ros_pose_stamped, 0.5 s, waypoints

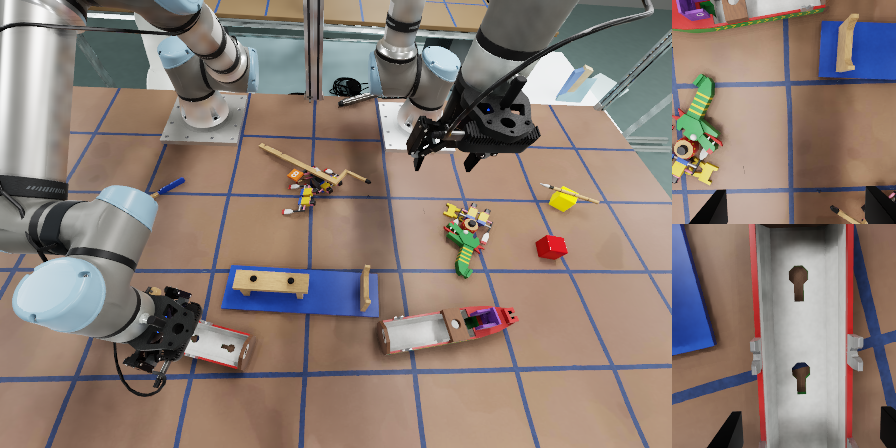R 716 -270 64, 0 0 -100, 97 -25 0, 88. L 477 239 325, 0 2 -100, 0 -100 -2, 88. Camera 816 17 706, -50 7 -86, 2 100 6
right_pose: {position: {x: 0.7155, y: -0.2704, z: 0.0640}, orientation: {x: -0.791, y: -0.612, z: -0.001, w: 0.001}}
right_gripper: {position: 0.0884}
left_pose: {position: {x: 0.4775, y: 0.2388, z: 0.3252}, orientation: {x: -1.000, y: 0.001, z: 0.002, w: 0.010}}
left_gripper: {position: 0.0884}

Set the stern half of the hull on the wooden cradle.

right_pose: {position: {x: 0.7143, y: -0.2707, z: 0.0202}, orientation: {x: -0.790, y: -0.613, z: 0.001, w: 0.001}}
